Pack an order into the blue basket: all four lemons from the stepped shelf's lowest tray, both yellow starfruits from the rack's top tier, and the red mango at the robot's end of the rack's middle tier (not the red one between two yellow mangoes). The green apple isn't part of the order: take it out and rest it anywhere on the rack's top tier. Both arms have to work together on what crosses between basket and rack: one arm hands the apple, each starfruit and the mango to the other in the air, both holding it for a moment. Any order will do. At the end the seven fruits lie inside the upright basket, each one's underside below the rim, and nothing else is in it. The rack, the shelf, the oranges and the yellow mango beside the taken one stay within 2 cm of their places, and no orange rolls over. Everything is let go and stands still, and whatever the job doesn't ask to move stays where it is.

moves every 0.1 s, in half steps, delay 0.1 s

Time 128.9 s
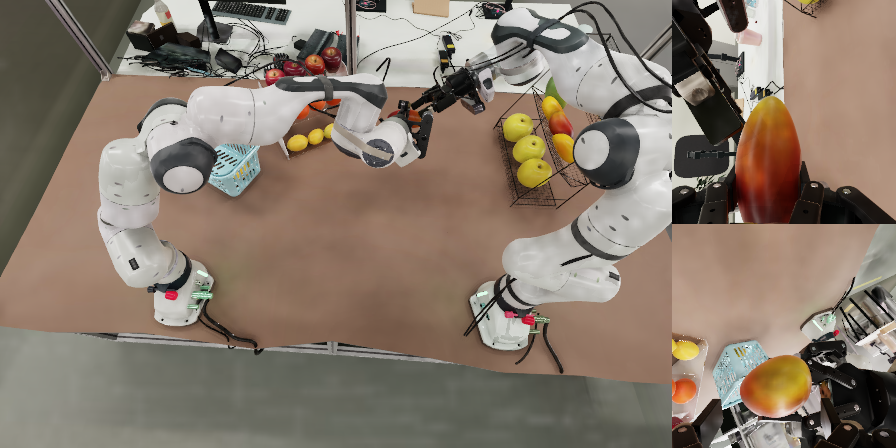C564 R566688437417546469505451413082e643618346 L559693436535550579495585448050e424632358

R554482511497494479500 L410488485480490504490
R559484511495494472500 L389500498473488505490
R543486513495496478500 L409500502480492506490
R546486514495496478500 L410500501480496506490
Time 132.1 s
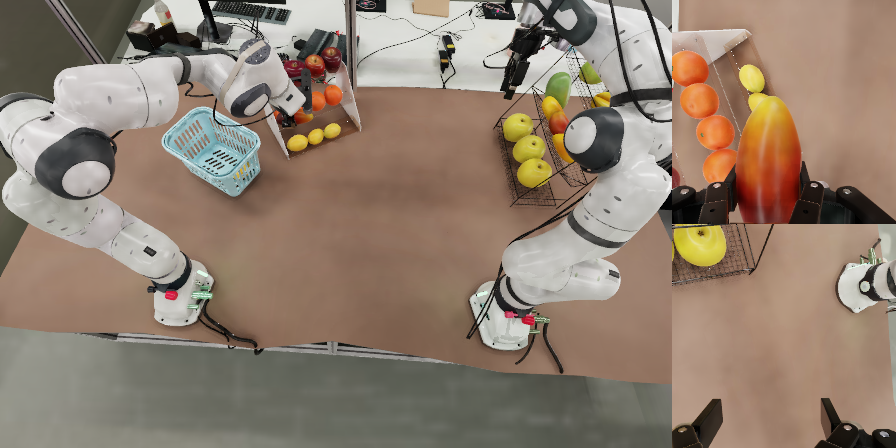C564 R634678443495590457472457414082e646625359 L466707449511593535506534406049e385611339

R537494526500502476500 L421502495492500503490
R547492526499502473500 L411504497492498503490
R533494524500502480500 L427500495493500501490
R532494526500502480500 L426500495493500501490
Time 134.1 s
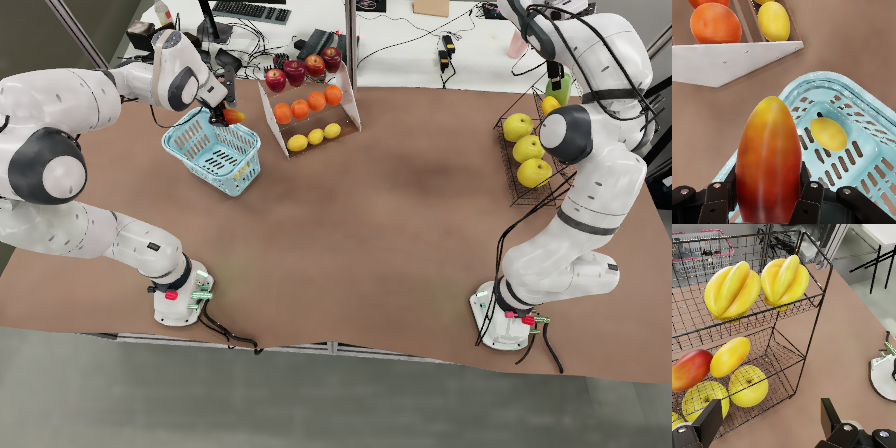C564 R671672448545574450448477418082e642634370 L409714453507597524512523403049e373610329

R539494525496498480500 L429496487
R547492526496498476500 L418498487498500499490
R533496524495498482500 L435496488
R533496524495498482500 L433496487
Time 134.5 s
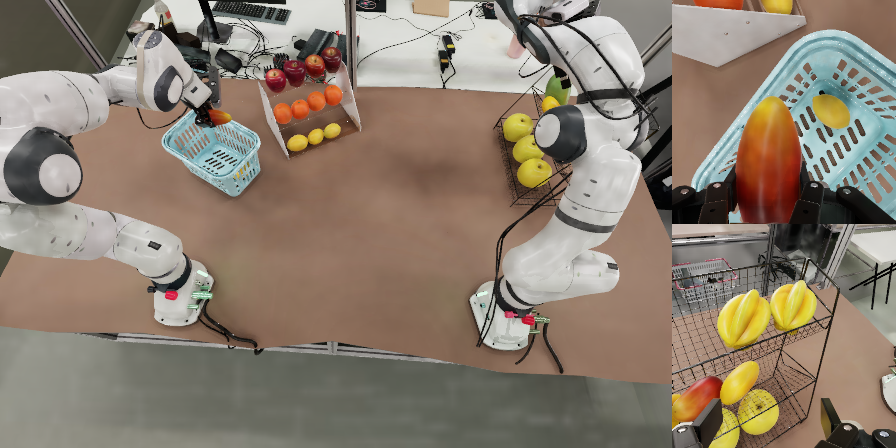C564 R679671448552568448444481419082e642637372 L397715453507597523513522403049e371611327

R538496524494498480500 L431496488
R546492525494498475500 L417496489
R533496524495496482500 L434494490499502497490
R535498525493496481500 L431494488
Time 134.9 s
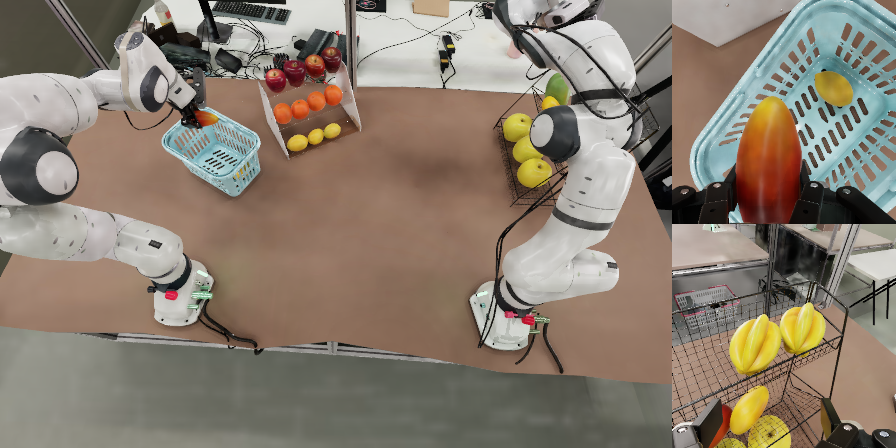C564 R687669449559559445441485421082e641639375 L386716453507597523513522403049e370611326

R538498524493496481500 L433494487501502498490
R542498524494496480500 L431494486
R538500524494496484500 L438494487
R531508519496496489500 L446494489501502498490
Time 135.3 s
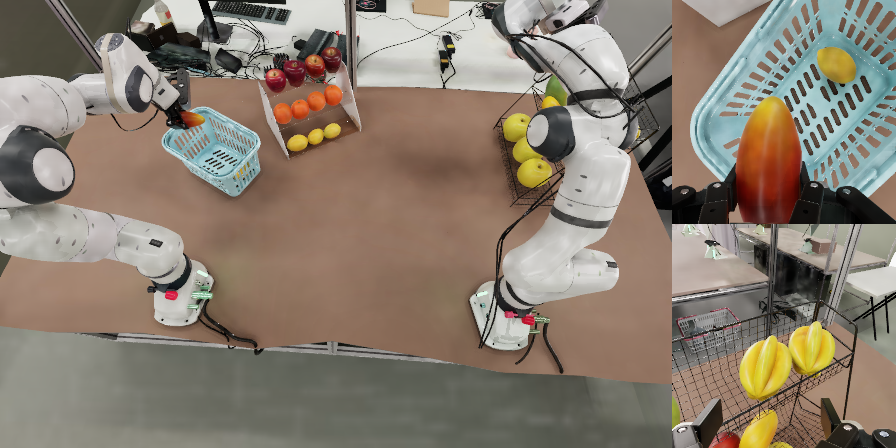C564 R694668449564551442438489422082e642641376 L374717452507597523514522403049e368611325

R524512515498494495500 L458492492
R518514513499492497500 L467492491
R517516510501492498500 L473492492501502498490
R516516509500490500500 L479492493
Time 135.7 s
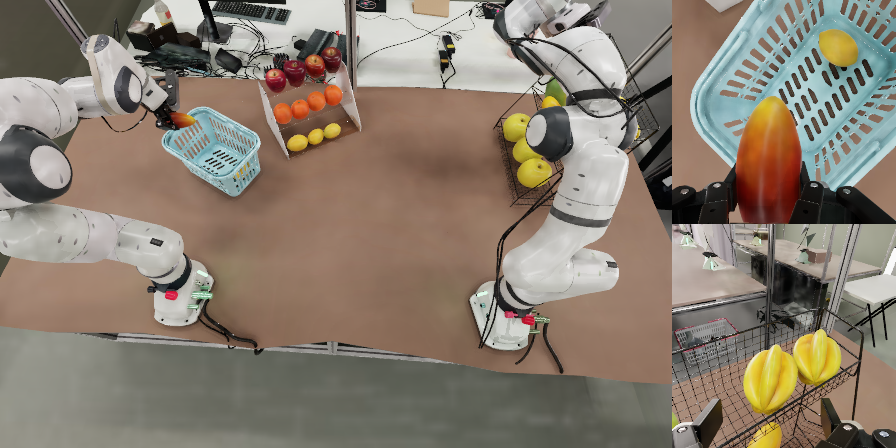C564 R697669449565547440437490423082e642642377 L367717451507597523515522404049e367611324

R515514507503492499500 L481492494
R514512504503492499500 L483492494
R514510504503492499500 L483492494
R512512503504492500500 L485492495
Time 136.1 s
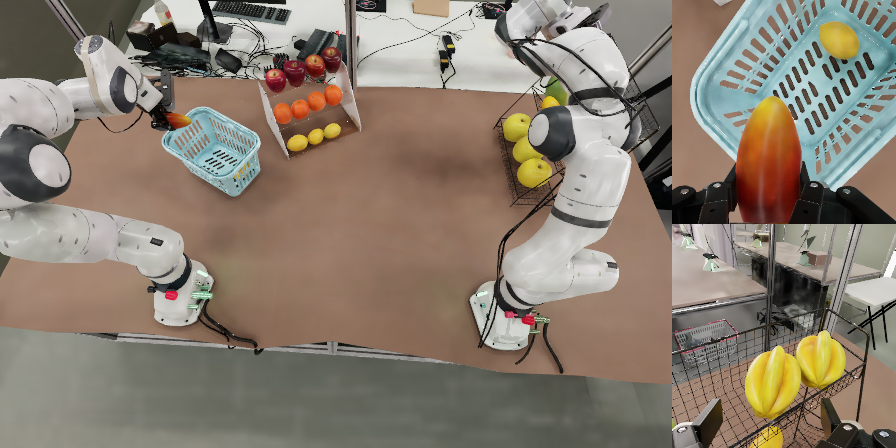C564 R699670448565546440437489423082e643641376 L364717451507597523515522404049e367611324

R508510506504492500500 L489490495
R505510509504492502500 L495490496
R501510512504492502500 L499490497
R499510513504492502500 L502490496
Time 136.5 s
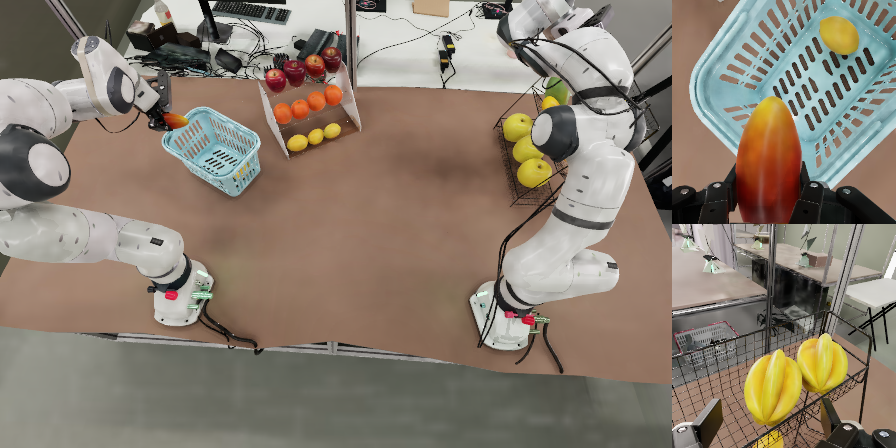C564 R701670447566546440437490423082e643640375 L362717451507597523515522404049e367611324

R499512513504492502500 L502490496
R499510513504492502500 L502490496
R500510515504492502500 L502490496
R500510515505492502500 L502490496
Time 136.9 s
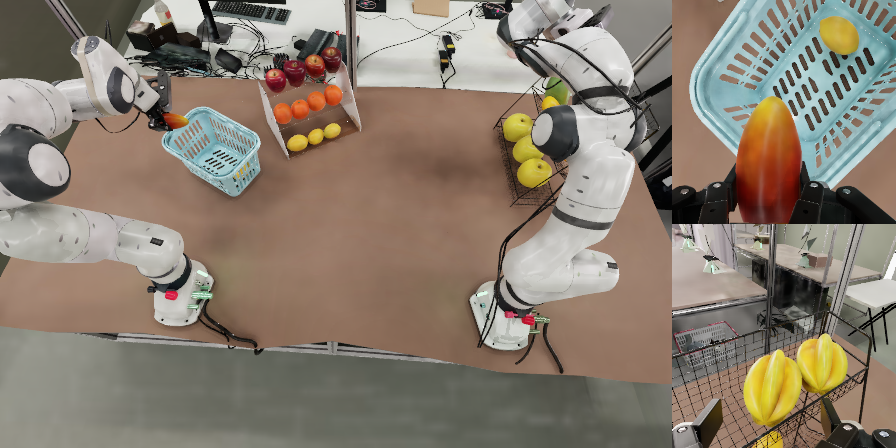C564 R701670447566546440437489423082e643640375 L362717451507597523515522404049e367611324

R500510515505492502500 L502490496
R498510514504492502500 L501492498
R499510513504492502500 L501496498
R499510513504492502500
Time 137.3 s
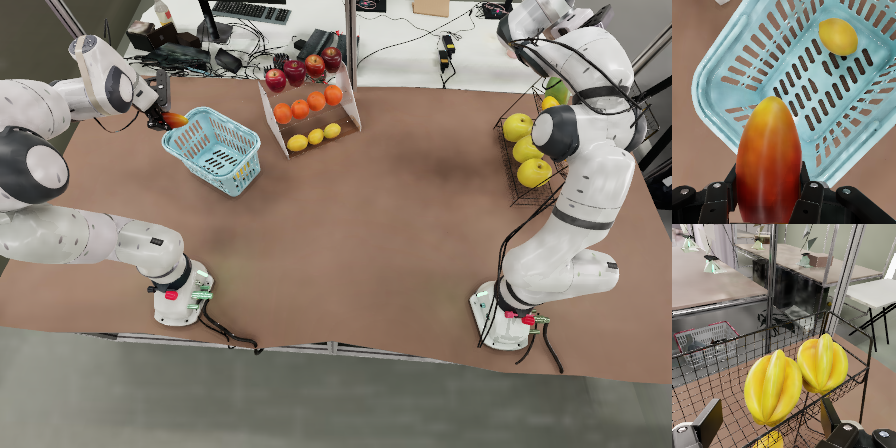C564 R701670447566546440437489423082e643640375 L362716450508597524514523404049e366611323

R499510513504492502500
R498510514504492502500
R500510515505492502500
R498508510504494502500
